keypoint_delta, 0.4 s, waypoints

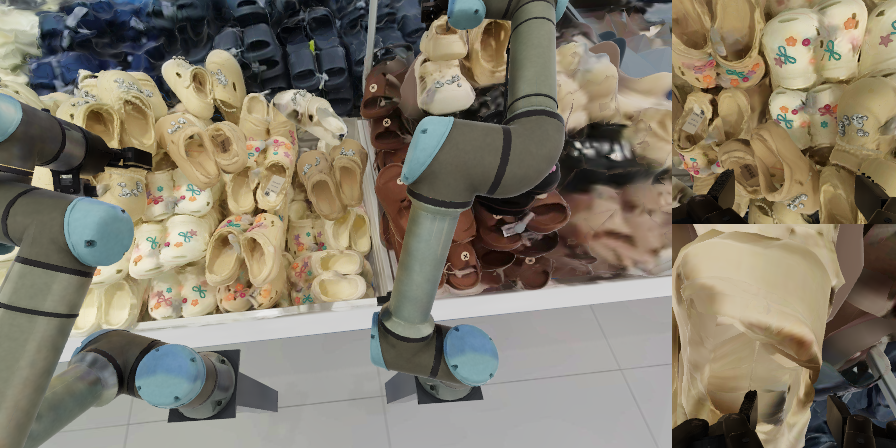R 286 579 982, -2 88 48, -100 0 -5, 54. L -425 547 449, -4 87 48, -100 -1 -5, 88. Camera 1891, -1 87 50, 100 1 0

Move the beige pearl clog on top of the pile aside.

R499517509495500499503500500 L500500500495500500504500500
